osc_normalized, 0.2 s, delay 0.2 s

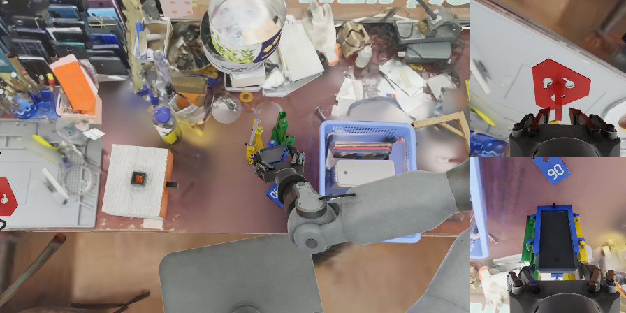R 444 -132 153, 70 4 -71, -5 100 0, 76. L 477 615 70, 45 15 -88, -32 95 0, 33. Camera 177 11 1228, 24 -4 -97, -18 -98 0

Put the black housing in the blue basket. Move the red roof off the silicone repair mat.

[0.004, -0.001, -0.006, 0.000, 0.000, 0.000, -0.71, 0.001, -0.002, -0.007, 0.000, 0.000, 0.000, 0.29]
